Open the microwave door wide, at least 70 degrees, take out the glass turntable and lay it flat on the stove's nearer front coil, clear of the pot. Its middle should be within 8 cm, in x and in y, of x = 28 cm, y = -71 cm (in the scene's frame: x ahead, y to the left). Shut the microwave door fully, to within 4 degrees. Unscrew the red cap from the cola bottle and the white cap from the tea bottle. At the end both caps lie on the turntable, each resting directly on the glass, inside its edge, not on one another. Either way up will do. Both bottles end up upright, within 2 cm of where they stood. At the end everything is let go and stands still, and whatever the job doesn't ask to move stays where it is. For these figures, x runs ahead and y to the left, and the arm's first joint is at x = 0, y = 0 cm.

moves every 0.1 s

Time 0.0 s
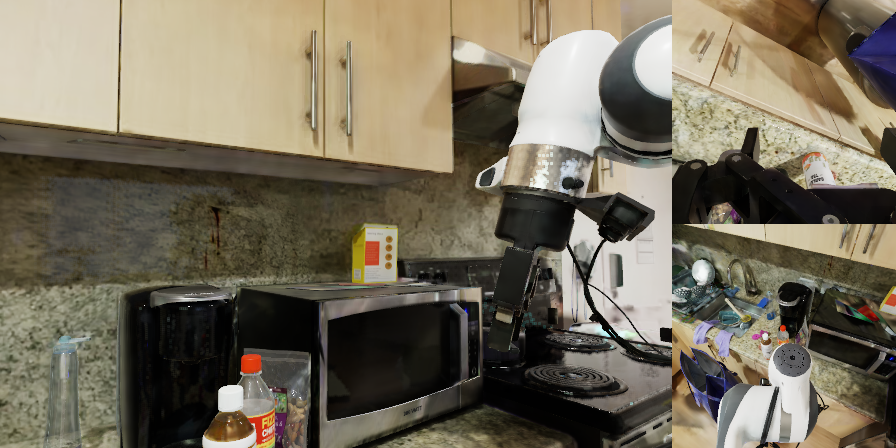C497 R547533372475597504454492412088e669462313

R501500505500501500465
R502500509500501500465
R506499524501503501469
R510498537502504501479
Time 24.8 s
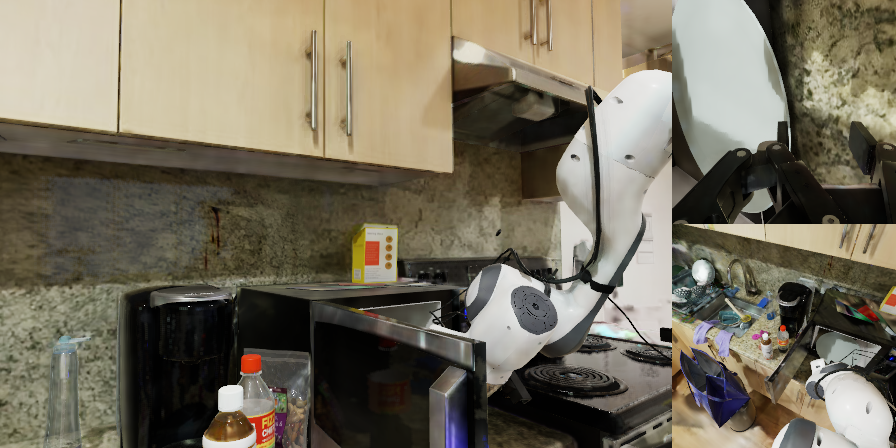C497 R539584454467567566531574440044e614462363

R487500511516501508491
R483500513519501511500
R479501514522501513500
R476503516524500515500
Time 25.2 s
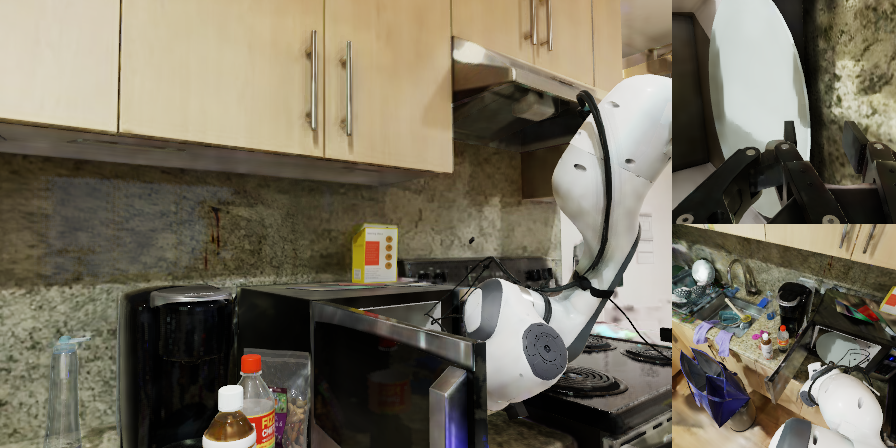C497 R536583459464550579524586456039e613463364

R475504515524500515500
R474505514522499515500
R475505511519499513500
R476504509516498512500
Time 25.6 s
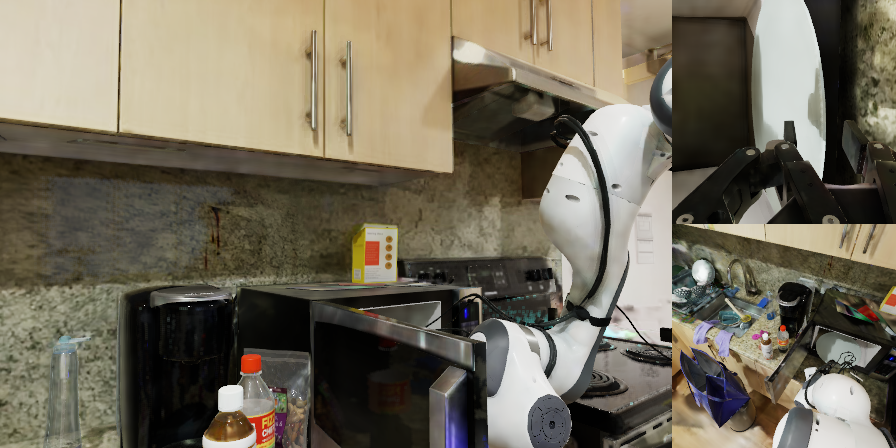C497 R533583463462527588514596477039e609467368

R479503506511497510500
R481502504508497508500
R484501502505497507500
R485500501503497506500
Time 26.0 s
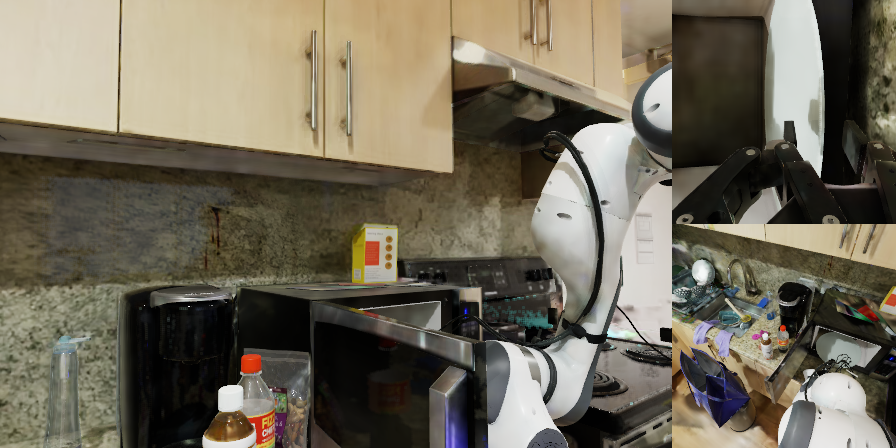C497 R531584464462519590511598484039e606470372

R486500500502497506500
R486500500501497506500
R486501500501497505500
R486501500501497505500
R486501500501497505500
R487501500501497505500
R487501500501497505500
R487501500501497505500
R487501500501497505500
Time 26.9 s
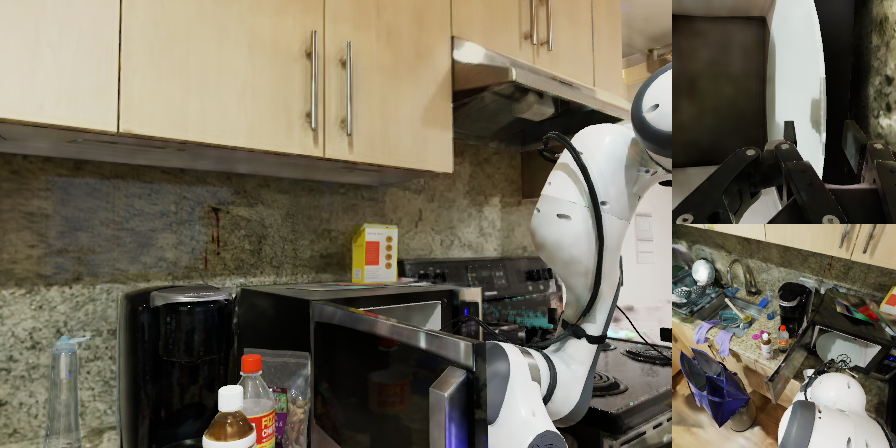C497 R531583464461518590510598485039e606470372

R487501500501497505500
R488502500500497504500
R491503501500498503500
R494502502
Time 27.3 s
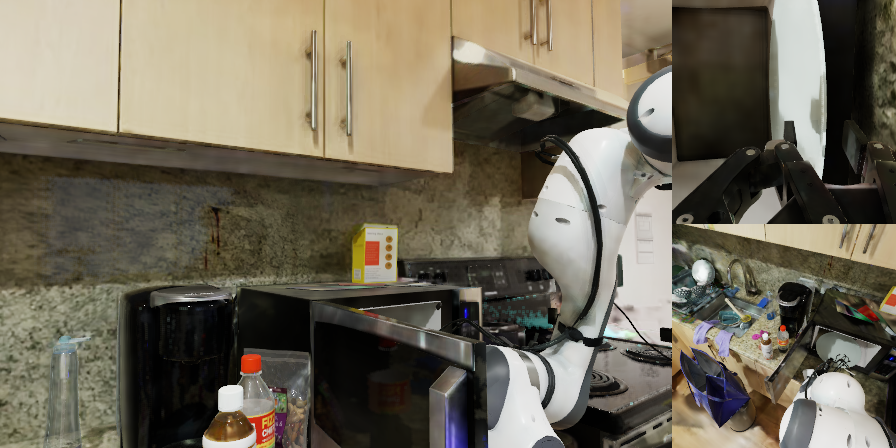C497 R528584464459516590508599485039e606471373

R496501502
R497500501
R498499501
R498499501
R498499501
R498499501
R498499500
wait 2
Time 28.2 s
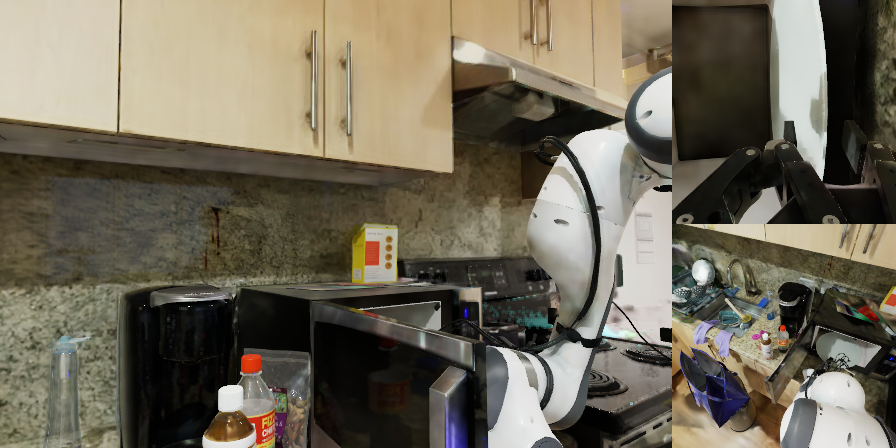C497 R528584464458516589507599486039e605471373

hold
hold
R500500501500500500461
R500501501500500500461
R500501501500500500465
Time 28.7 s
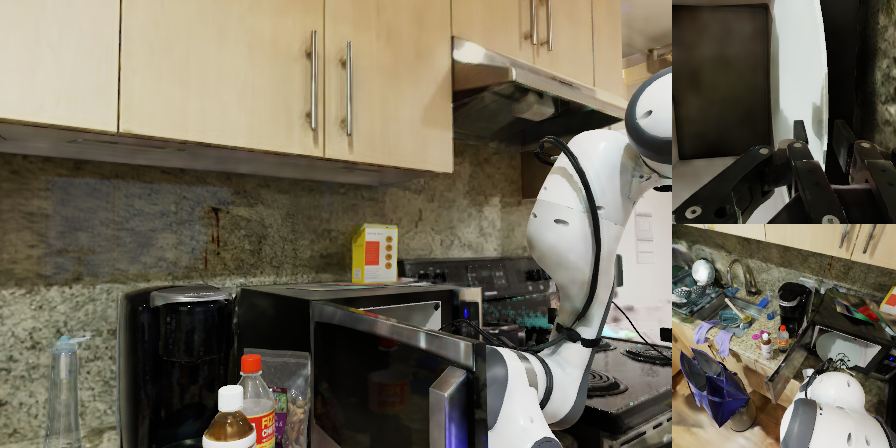C497 R528584464458516589507599486025e605471373

R500501501500500500475
R501501501500500500485
R501500501500500500492
R501499501500500500492
R501499501500500500492
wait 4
R501499501501500500492
R501498500503500501492
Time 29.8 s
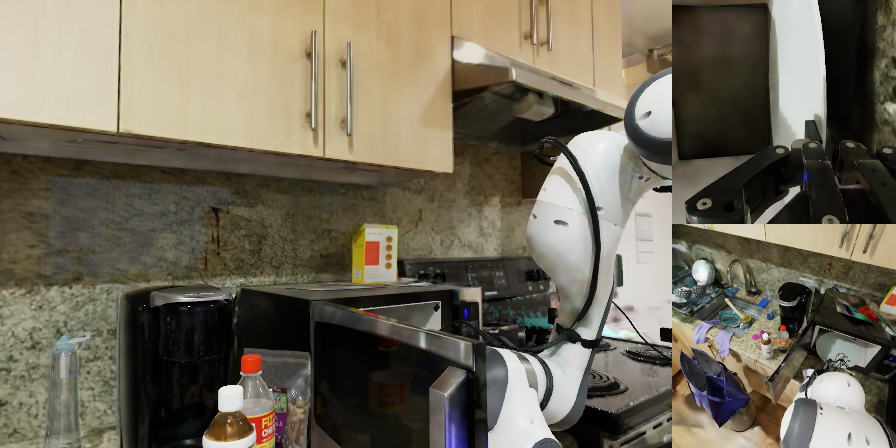C497 R528584464458516589506599486008e605471374

R502495500506500503492
R502492499510500504492
R503489498513500505492
R503486497515501506492e485507499
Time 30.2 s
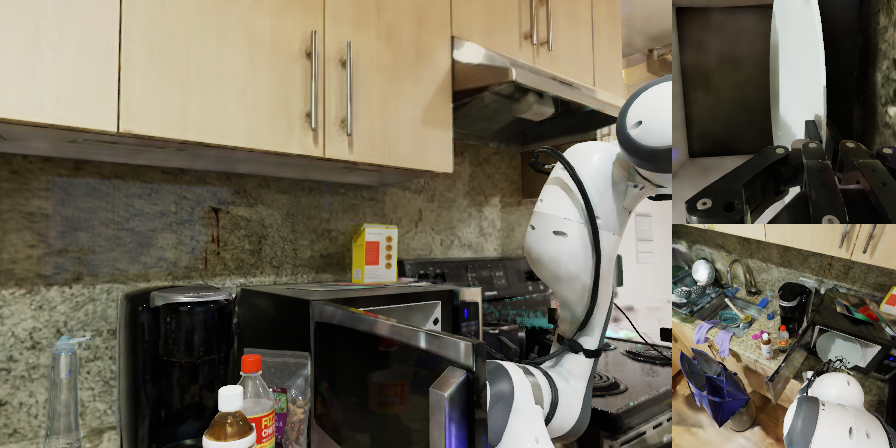C497 R528585464458509590502600492008e604473375

R502484496513501504492e484504494
R500482497512500503492
R500483497508500502491
R500484498506500502491
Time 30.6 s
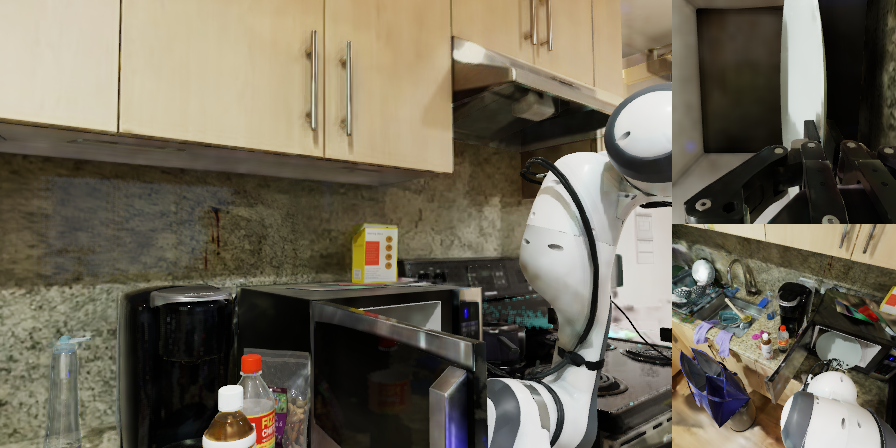C497 R528584464458501591500600498010e601475376

R500485499505500501490
R500485499505500501490
R500485499505500501490
R500485499505500501490
R500485499505500501490
R500485499505500501490
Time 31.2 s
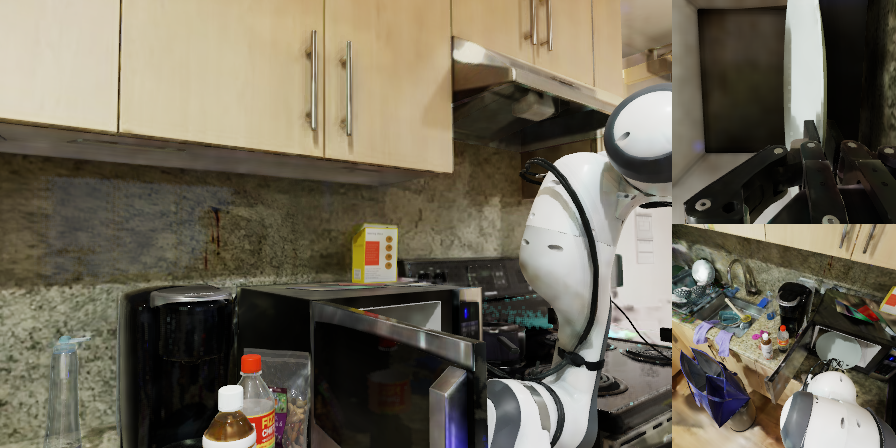C497 R528584464458501591499600499010e601475376

R500486499505500501490
R500487500504500501490
R501489500
R501490501
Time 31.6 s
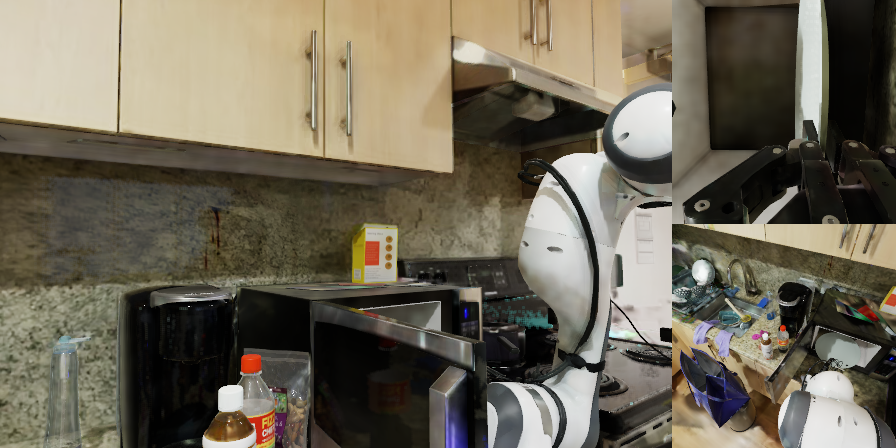C497 R528583463457499590499600501011e600475375

R501490502
R501490502
R501490502
R501490502
R501490502
R501490502
R500491501
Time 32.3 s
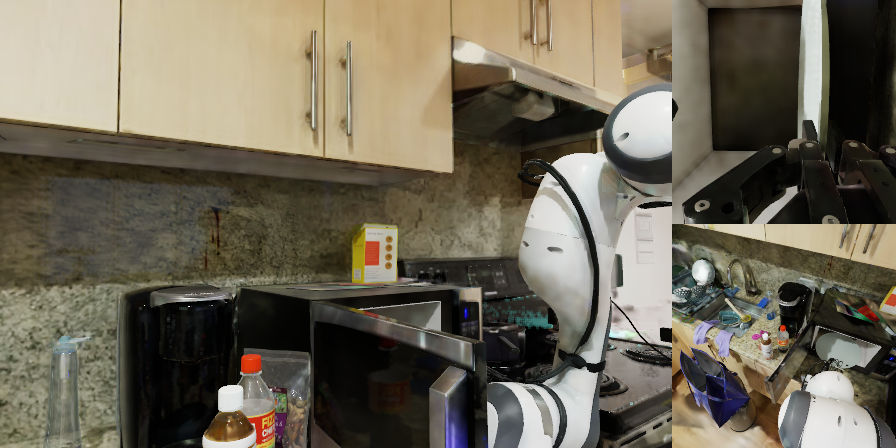C497 R529582463457498590499600502012e600475375

R500492500
R500492500
R500492500
R500492500
R500492500
R500493500
R500494500
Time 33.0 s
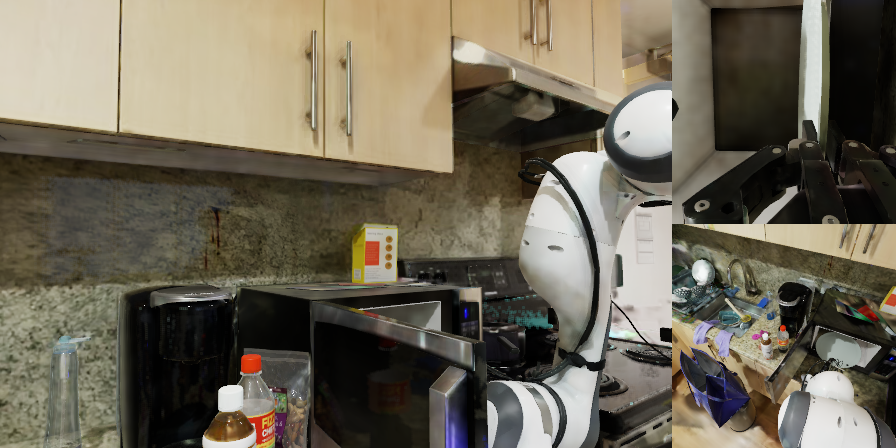C497 R528581464458497590498600503012e600475375

R500496500
R500498499
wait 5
R502497498
R504495496
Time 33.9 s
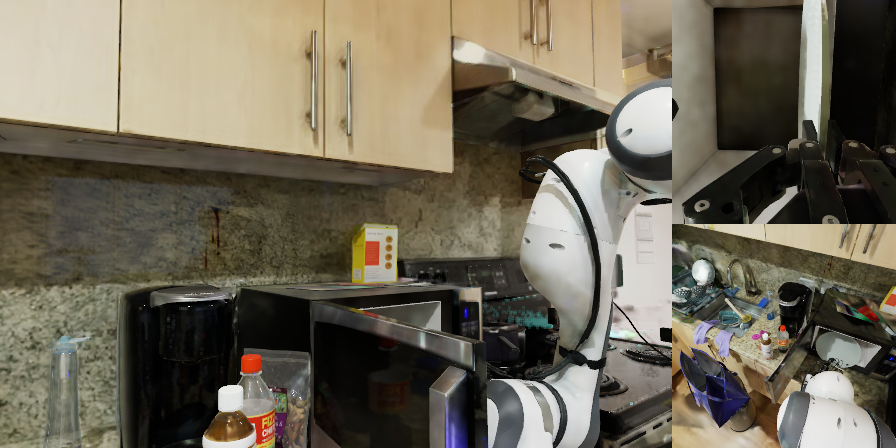C497 R528580463457497590498600503012e600474374

R508490490
R512485485
R519484475500502500490e505479472
R524483467500503500490e505477467
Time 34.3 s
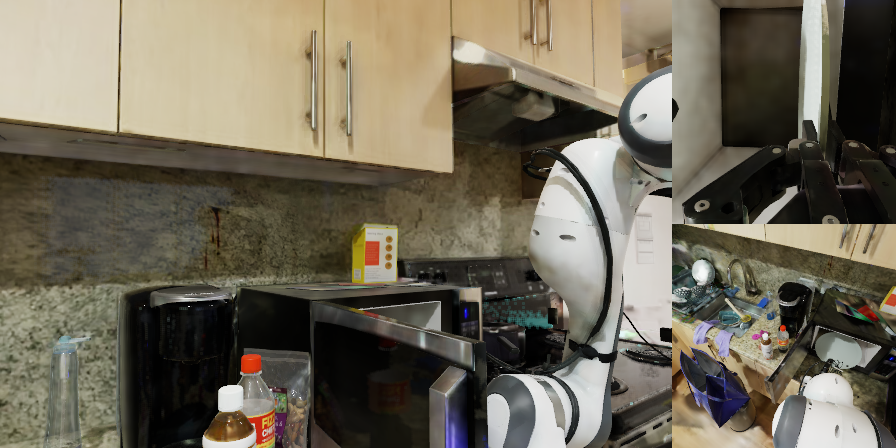C497 R531578460457497590499600503012e602472371

R532487456500506501490
R537491449500507501490
R543494447500509501490
R547496447500510501490
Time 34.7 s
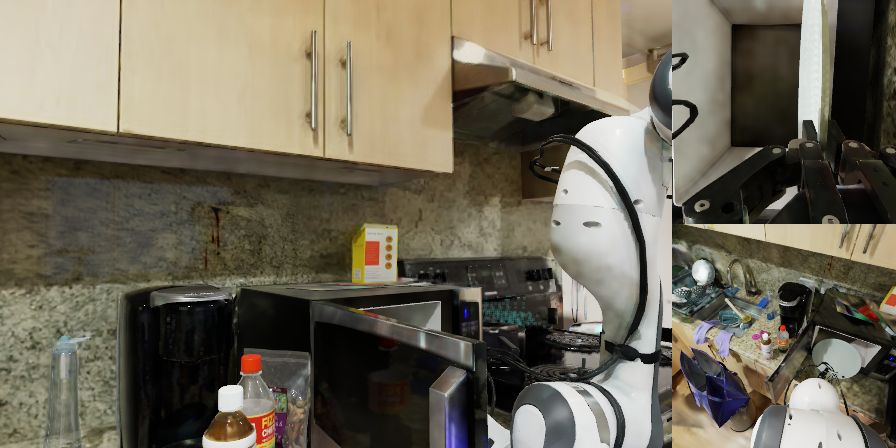C497 R541576445463497593500600503012e602466361

R552495452500512501490
R555494457500513501490
R560493466501515501490
R563492474501516501490
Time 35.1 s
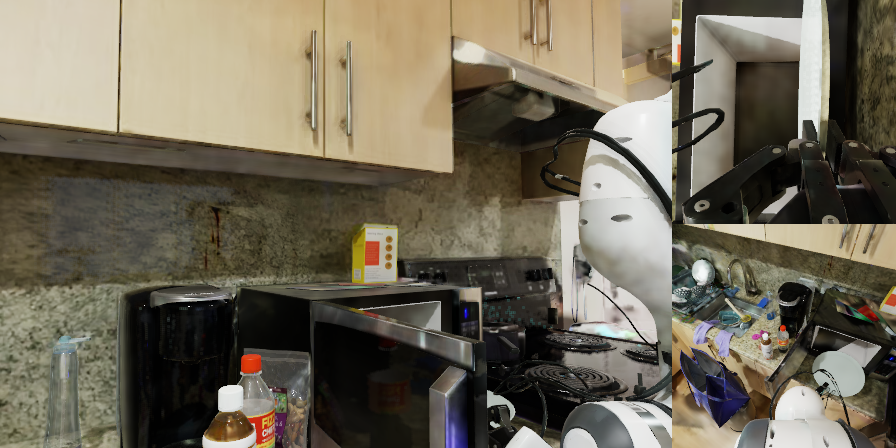C497 R558577432475498597500600502012e604462355

R566492483502518501490
R567493490501519501490
R566493501502521501490
R565494509501523501490
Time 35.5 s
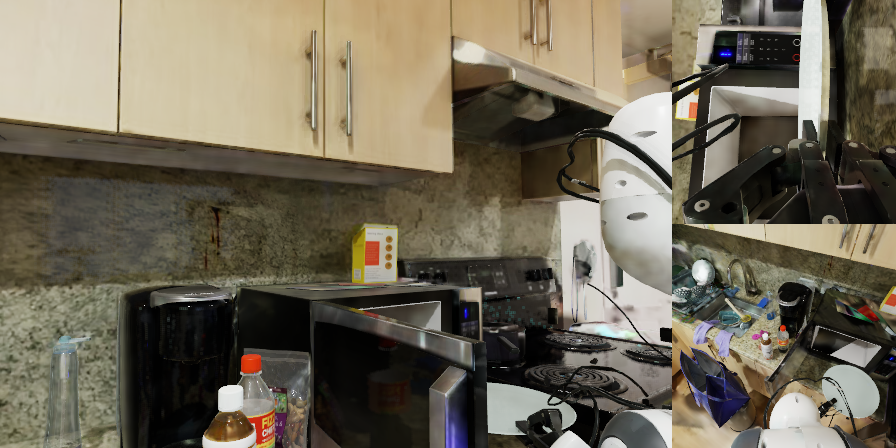C497 R578576430494497600500600503012e605461352

R561495522501525500490
R560496533501527500490
R557497543501528500490
R553500549500529500490
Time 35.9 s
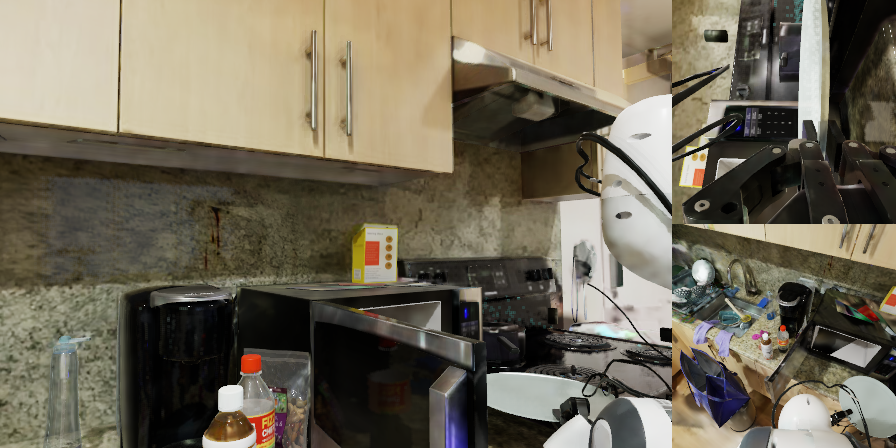C497 R596573437518495598500600505012e607461354

R548504552499529499490
R545510554497529499490e493516533
R539513557496528498490e490520537
R534515559496527498490
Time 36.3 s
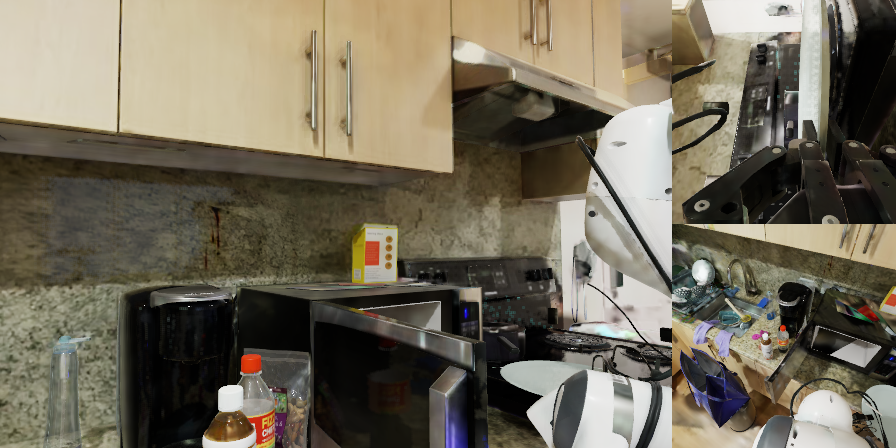C497 R611572452543495590500600506012e608463360

R525515559496524498490
R519516560496522498490
R513518562496521498490
R510519563496520498490
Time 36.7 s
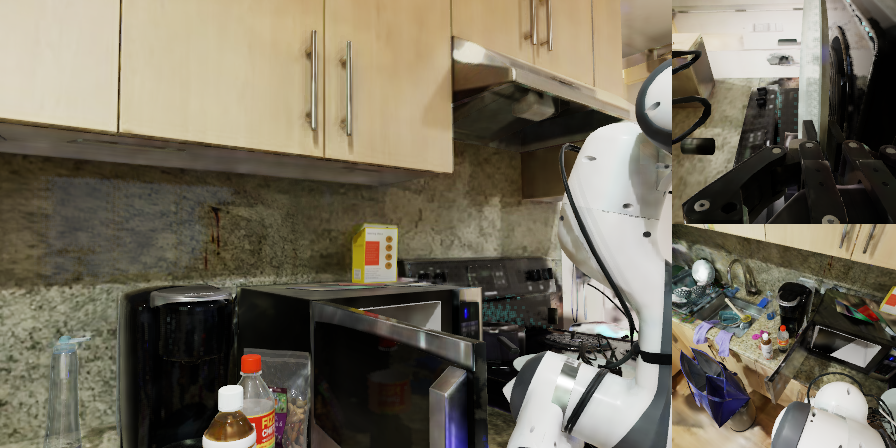C497 R618571467561494579501600506012e607468369

R506520565496519498490
R504521566496518499490
R503522563496517499490
R502522559495515499490
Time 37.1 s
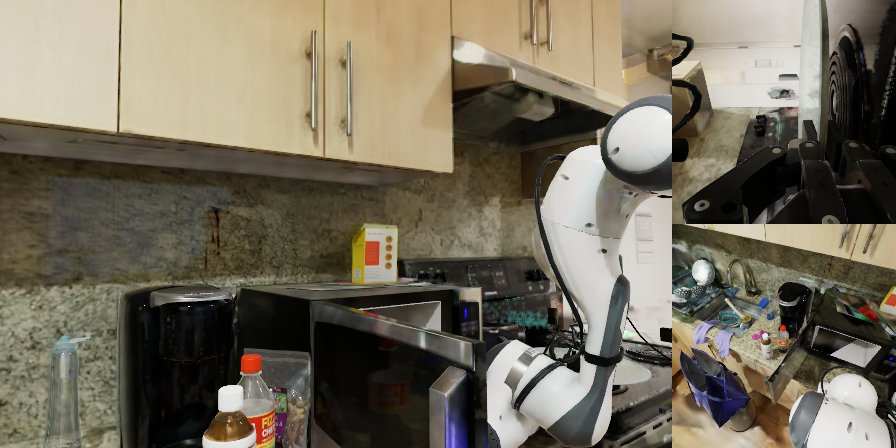C497 R620571484572494569502600506012e605476378

R501523550495513499490
R501523543494511500490
R500524532493508502490
R499524524492506504490
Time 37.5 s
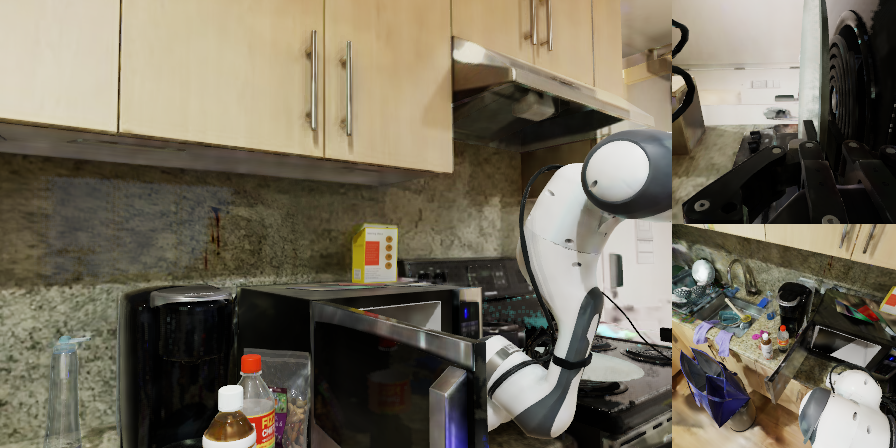C497 R620573494579497562500600505012e603482385

R499524516491503505490
R498523511490502506490
R498523508489501507490
R497521506489501508490
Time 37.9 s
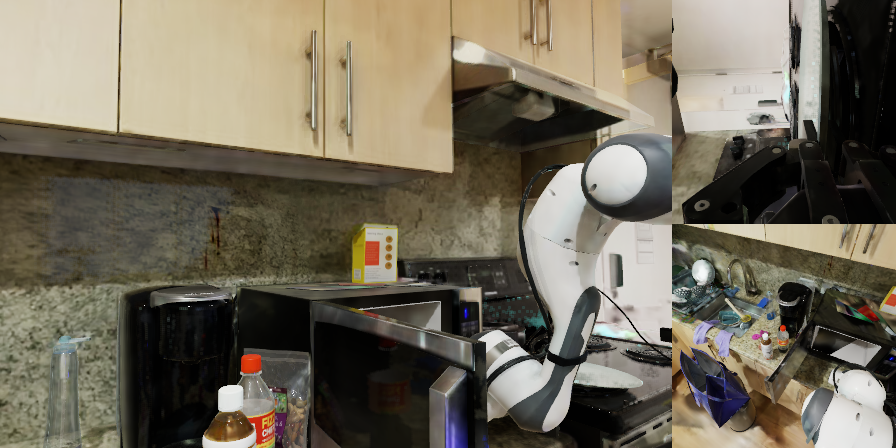C497 R621575496580504560495600500012e605482386

R497518506490501508490
R497520505489500508490
R496522504490500507490
R496524503491499506490
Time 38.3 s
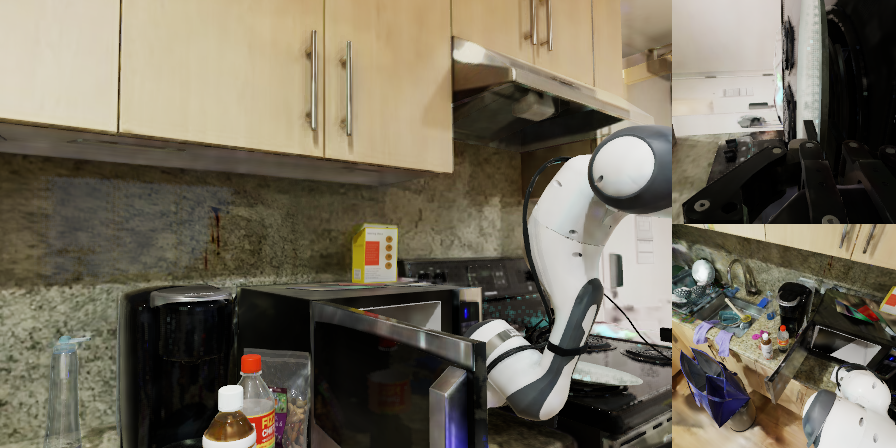C497 R621574497580508559491600497012e606481385

R495526501492499505490
R495526501492499504490
R495526501492499504490
R495526501492499504490
R495526501492499504490
R495526501492499504490
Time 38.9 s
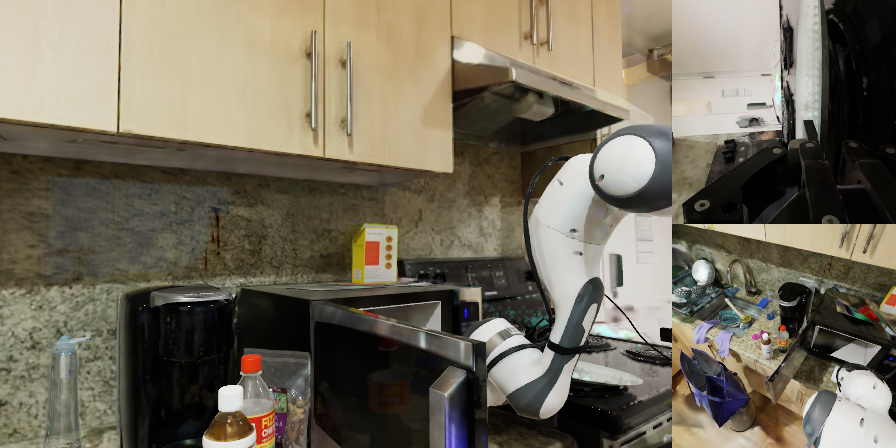C497 R621574497580510559490599496011e607480385

R495526501492499504490
R496522501494499503490
R497516501496500502490
R498511501
